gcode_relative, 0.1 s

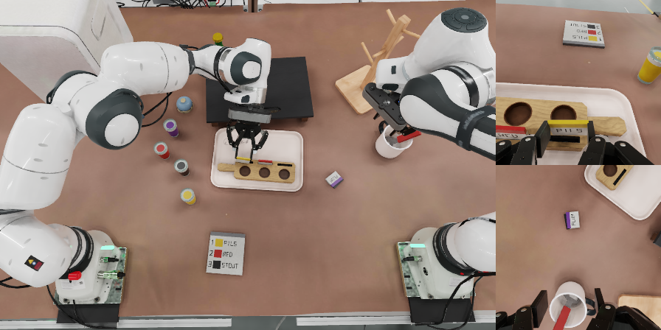R 308 -336 263, 0 0 -100, 82 58 0, 58. L 305 51 58, -74 16 -66, 10 99 13, 45. Camera -96 26 1037, 35 1 -94, -1 -100 -2

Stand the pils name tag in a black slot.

T1 G91 G1 X0.0 Y0.0 Z0.0 A0.0 B0.0 C0.0 S57.8
T2 G91 G1 X1.1 Y-0.8 Z-0.6 A0.0 B0.0 C0.0 S4.4
